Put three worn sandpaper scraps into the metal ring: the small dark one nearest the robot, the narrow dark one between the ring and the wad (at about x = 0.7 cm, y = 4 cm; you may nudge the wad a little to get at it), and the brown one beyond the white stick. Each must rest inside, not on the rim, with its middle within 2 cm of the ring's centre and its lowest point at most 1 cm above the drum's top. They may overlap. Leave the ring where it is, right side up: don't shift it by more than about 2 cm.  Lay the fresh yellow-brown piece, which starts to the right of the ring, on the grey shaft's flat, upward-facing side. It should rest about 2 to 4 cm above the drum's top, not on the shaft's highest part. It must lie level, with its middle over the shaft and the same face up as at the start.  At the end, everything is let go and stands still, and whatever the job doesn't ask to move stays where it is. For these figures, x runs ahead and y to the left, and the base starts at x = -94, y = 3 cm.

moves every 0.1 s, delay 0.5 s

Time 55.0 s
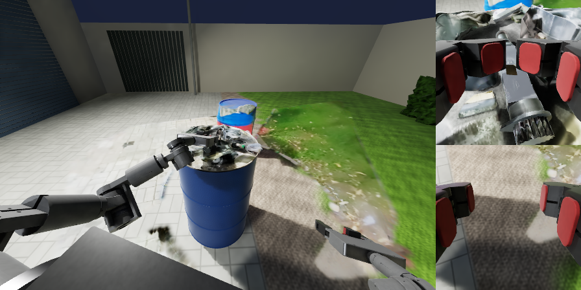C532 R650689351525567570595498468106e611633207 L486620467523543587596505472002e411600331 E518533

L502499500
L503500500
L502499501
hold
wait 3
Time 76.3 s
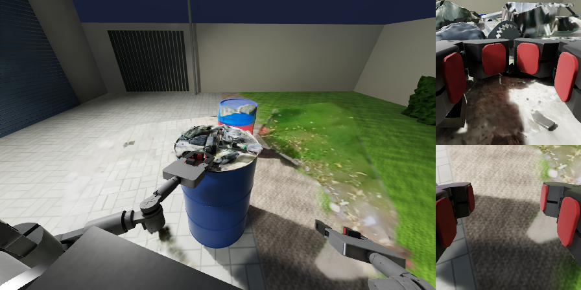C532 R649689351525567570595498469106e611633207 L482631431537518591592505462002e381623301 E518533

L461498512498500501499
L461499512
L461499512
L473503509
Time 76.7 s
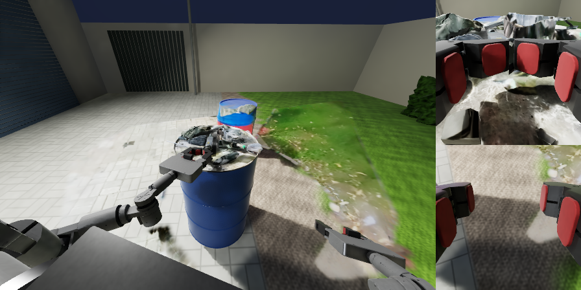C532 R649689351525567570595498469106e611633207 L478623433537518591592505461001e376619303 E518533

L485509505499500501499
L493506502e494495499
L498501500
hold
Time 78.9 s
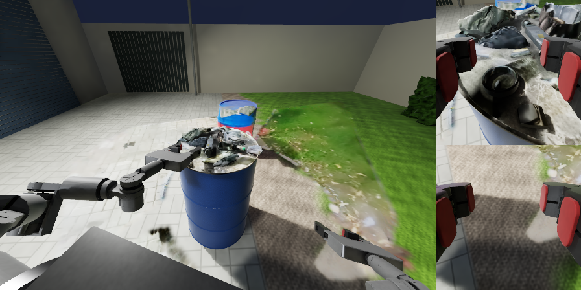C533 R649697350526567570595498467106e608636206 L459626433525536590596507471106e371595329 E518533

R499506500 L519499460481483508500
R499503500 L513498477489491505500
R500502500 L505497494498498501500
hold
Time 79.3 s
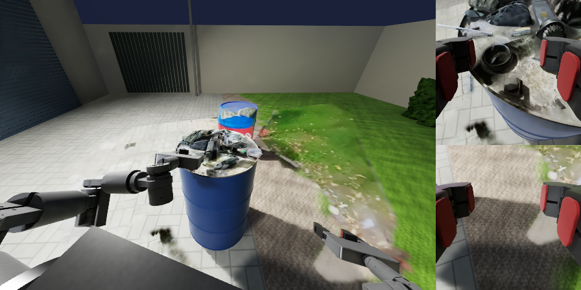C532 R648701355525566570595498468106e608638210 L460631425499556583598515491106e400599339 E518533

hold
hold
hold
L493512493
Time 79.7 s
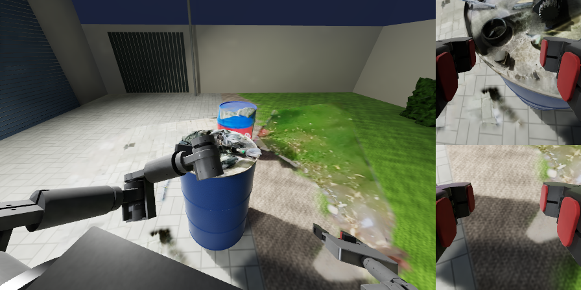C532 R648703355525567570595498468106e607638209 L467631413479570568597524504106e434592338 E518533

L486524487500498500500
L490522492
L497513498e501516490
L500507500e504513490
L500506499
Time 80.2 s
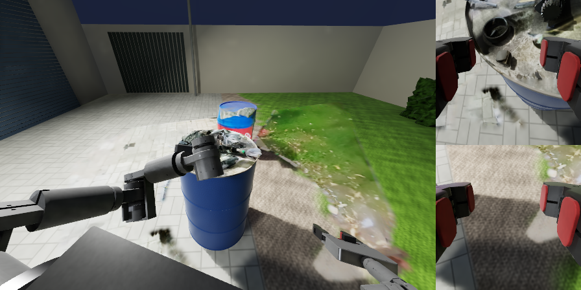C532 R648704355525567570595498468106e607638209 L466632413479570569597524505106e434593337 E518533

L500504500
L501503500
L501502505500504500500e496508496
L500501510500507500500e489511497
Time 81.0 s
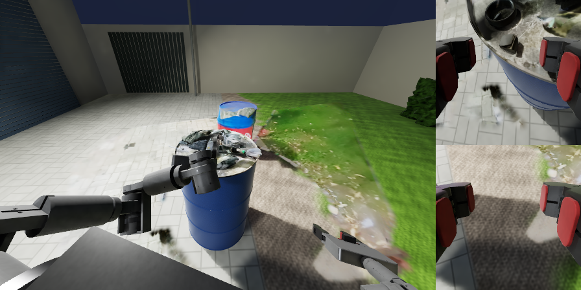C532 R648704355525567570595498468106e607638209 L462640410478570569597524506106e430602334 E518533

L501501518501514500500e472514493
L500502518502514500500
L501502518502514500500
L502501518502514500500
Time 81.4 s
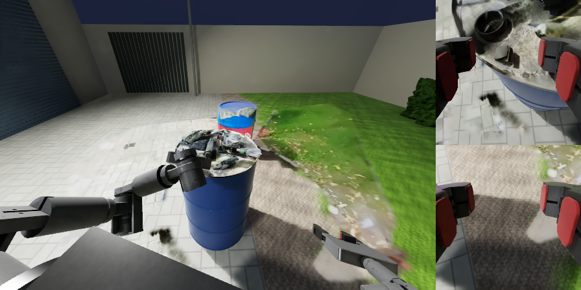C532 R648704355525567570595498468106e607638209 L463640417490569572597524490106e421606334 E518533

L502501517503514499500
L502502517503514499500
L502502517503514499500
L502502516503515499500
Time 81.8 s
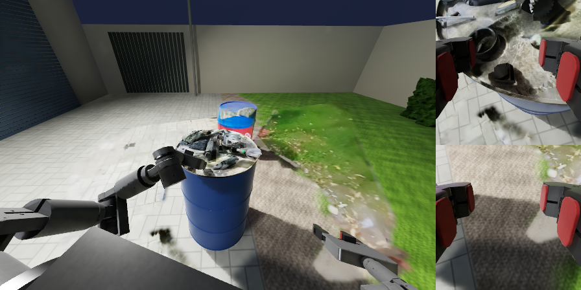C532 R648704355525567570595498468106e607638209 L464640425506567574593523471106e406610333 E518533

L502502516503515498500
L504501516504514497500e465494487
L504502515504514497500e468491488
L504503515504515497500
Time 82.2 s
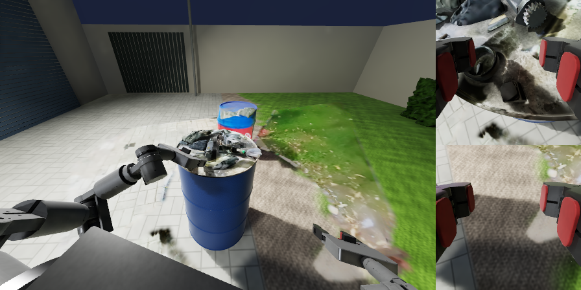C532 R648704355525567570595498468106e607638209 L466640433523563574585523453106e389610330 E518533

L504501516504515496500
L505501515504515496500
L502501507502509498500
L500498502
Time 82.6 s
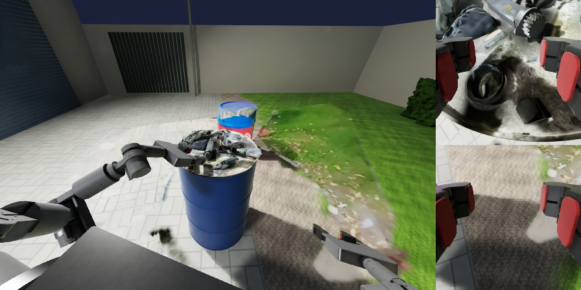C532 R648704355525567570595498468106e607638209 L467640440541558571574524438106e372607326 E518533

L499494499
L499489498
L506492492504491493500
L513496486507483485500
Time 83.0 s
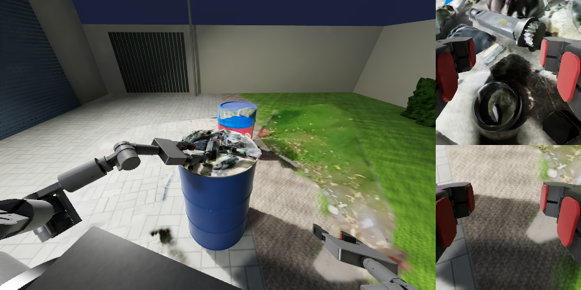C532 R648704355525567570595498468106e607638209 L469640447558551564562524425106e361600324 E518533

L514501482509481483500
L516504480508481483500
L514501483508480483500
L514500483509480483500
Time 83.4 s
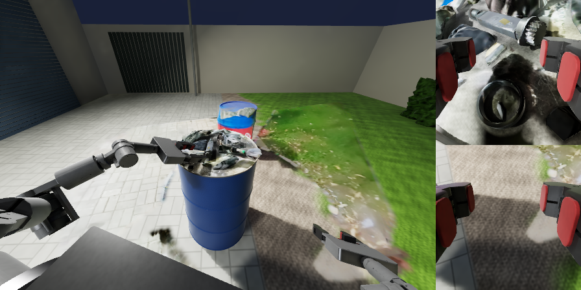C532 R648704355525567570595498468106e607638209 L468638447558549565563524426106e363602321 E518533

L508500489505489491500
L502501496e512499488
L498498501
hold
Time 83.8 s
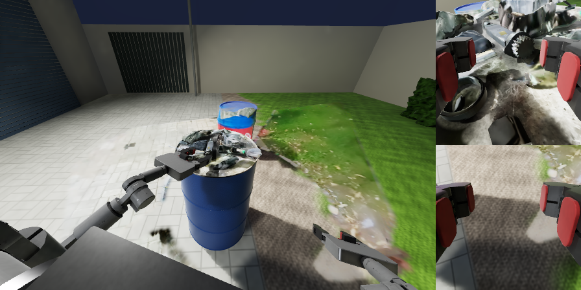C532 R648704355525567570595498468106e607638209 L475638439546527584585513449106e387633294 E518533

hold
hold
L486496503492496508500
L472492506485491517500
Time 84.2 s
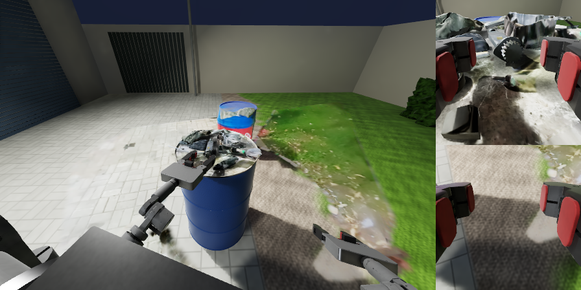C532 R648704355525567570595498468106e607638209 L478638436537517591592505462106e412640274 E518533

L466489506483489520500
L468488506482490519500e527466584
L482497504490494510500e501478555
L495506502498498503500
L499515499
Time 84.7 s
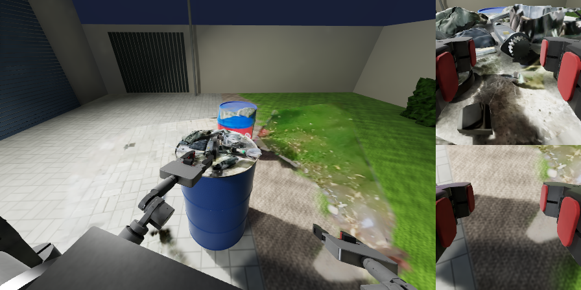C532 R648704355525567570595498468106e607638209 L473638436531528591593510465106e413638280 E518533

L500513500
L500509500e484502501
L499505500e483501504
L498503500
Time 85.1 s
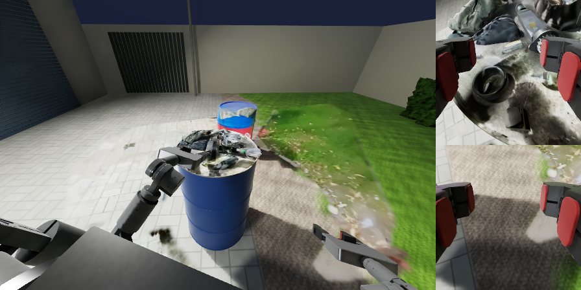C532 R648704355525567570595498468106e607638209 L465635439514548587593524472106e420630305 E518533

L500503500
L501502501
L502501502500498500500
L503500503500497500500
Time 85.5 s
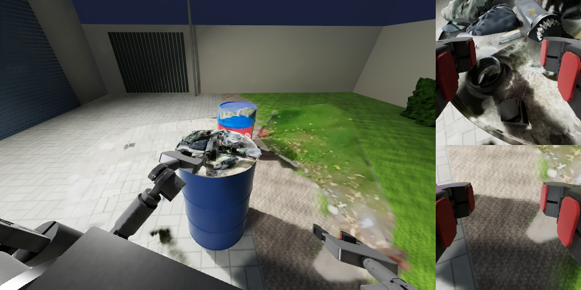C532 R648704355525567570595498468106e607638209 L464640439513549586593524472106e417631304 E518533

L503499504501497500500e501496508
L502500503e495496509
L500499501
L499493499
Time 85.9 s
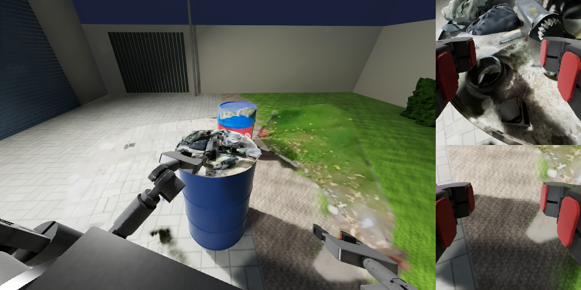C532 R648704355525567570595498468106e607638209 L464640439513548587593524473106e415631305 E518533

L499488498
L514492495507506492500
L528496493515511483500e448525452
L531502490518513481500
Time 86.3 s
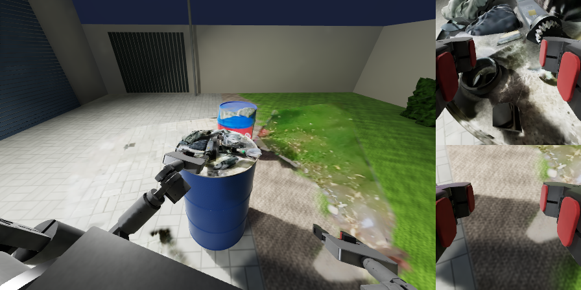C532 R648704355525567570595498468106e607638209 L466641440510548587594524476106e415631306 E518533

L533501490518514482500
L520499493510508490500
L506501496503502498500
hold
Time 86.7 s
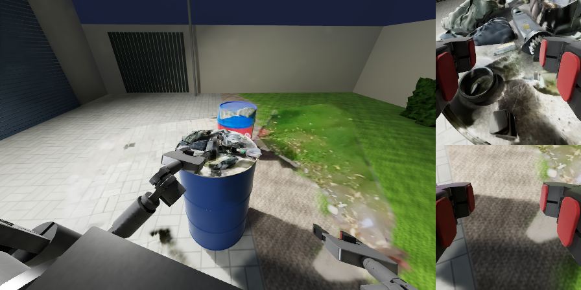C532 R648704355525567570595498468106e607638209 L470637439519540590594517472106e411633302 E518533

hold
hold
hold
hold
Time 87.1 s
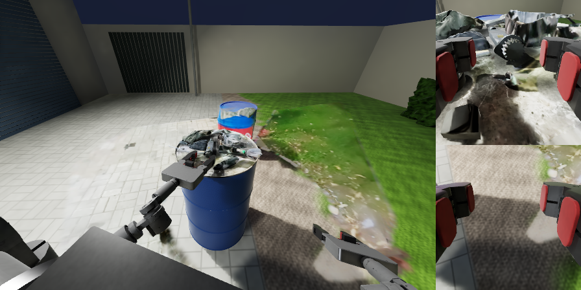C532 R648704355525567570595498468106e607638209 L479638436537518591592505461106e398639283 E518533

hold
L497502499499500500460
L495505498499500500460
L498508500500500500481
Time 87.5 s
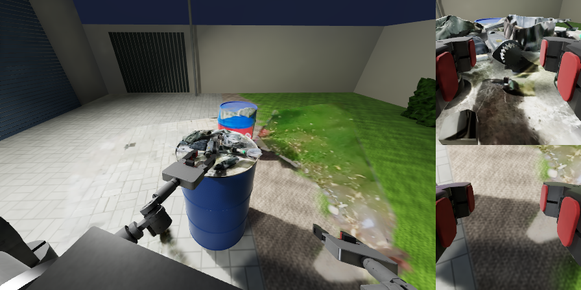C532 R648704355525567570595498468106e607638209 L480637436538516591592505461106e398639282 E518533

L500510502500500500485
L501509503500500500510
L502507503
L501506502
L500506500
L500506500
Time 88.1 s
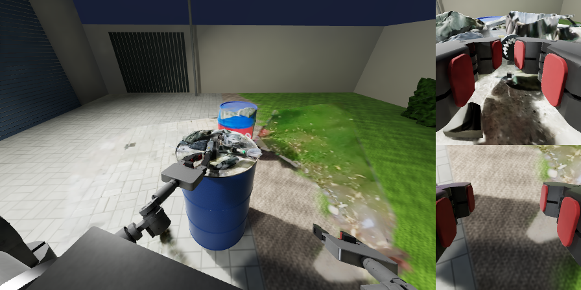C532 R648704355525567570595498468106e607638209 L478640436537517591592505461040e398639281 E518533

L500504500
L500503500
L501503500500500500505
L501503500500500500505
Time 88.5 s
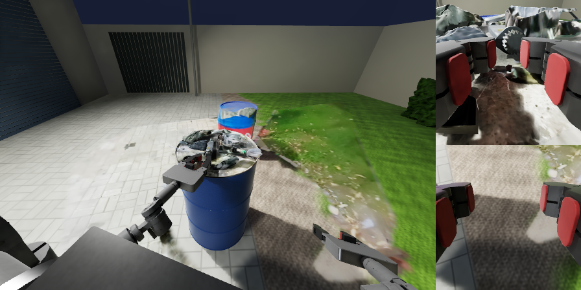C532 R648704355525567570595498468106e607638209 L479644437537517591592505462051e400639280 E518533

L500503500
L499504499
L500504499
L500504500
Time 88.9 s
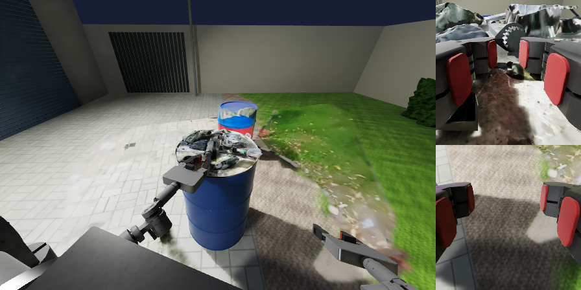C532 R648704355525567570595498468106e607638209 L479645437537517591592505462050e401640279 E518533

L500505500
L500504500
L500503500
L500502499
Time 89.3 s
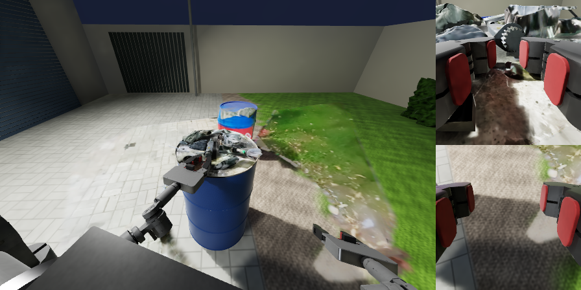C532 R648704355525567570595498468106e607638209 L479645437538516591592505461047e402640278 E518533

L499503499
L499503500
L500503500
L499503499
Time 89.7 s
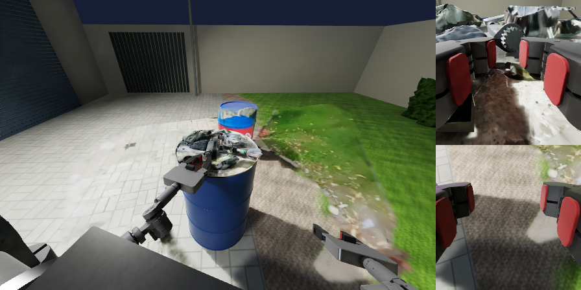C532 R648704355525567570595498468106e607638209 L480645437538515591592505461047e402640278 E518533

L499502500
L499503500
L499503499
L499503500
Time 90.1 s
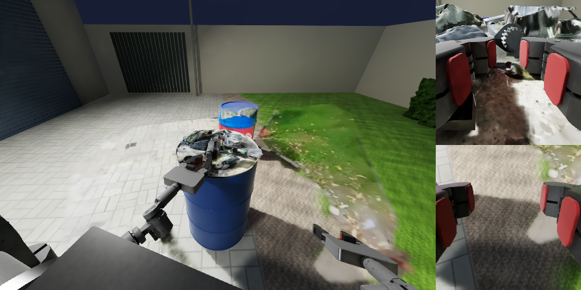C532 R648704355525567570595498468106e607638209 L480645437538515591592505461047e403640278 E518533

L500503500
L500503499
L499503498
L498503498
L499503498
L499504497
L499503497
L498503497
L498503498
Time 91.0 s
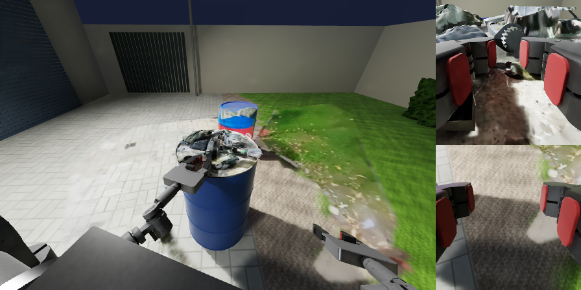C532 R648704354525567570595498468106e607638209 L480645437538515591592505461047e403640277 E518533

L499504499
L500503499
L499503499
L499503500
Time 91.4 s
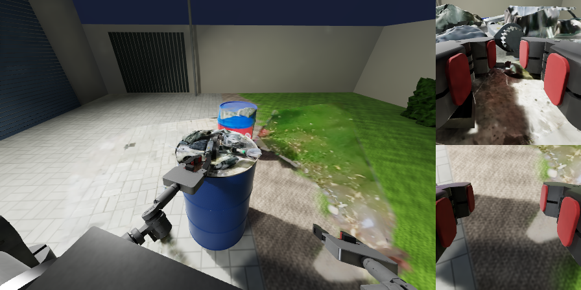C532 R648704355525567570595498468106e607638209 L479645436538515591592505461047e402640276 E518533

L499503500
L499503499
L500503499
L500503500
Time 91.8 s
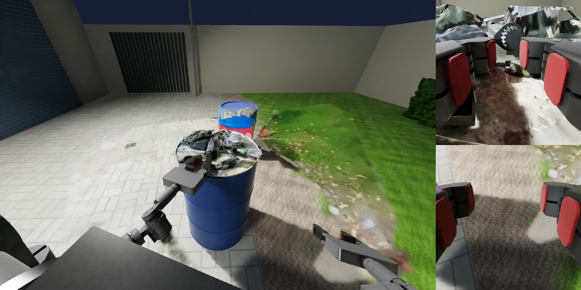C532 R648704355525567570595498468106e607638209 L479645436538515591592505461047e402640276 E518533

L499503500
L499503500
L500503499
L500503499
L499503500
L499503500499500500460
L499503499499500500460
L500500500500500500496 B500500500
L500500500500500500500
L497508500
L499502500
hold
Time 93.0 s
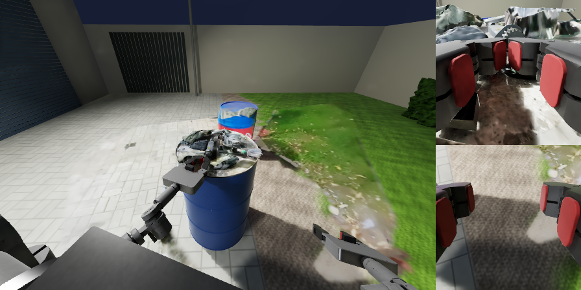C532 R648704355525567570595498468106e607638209 L479645435538515591592505461004e402640276 E518533

hold
L500495500
L500489500
L499482500
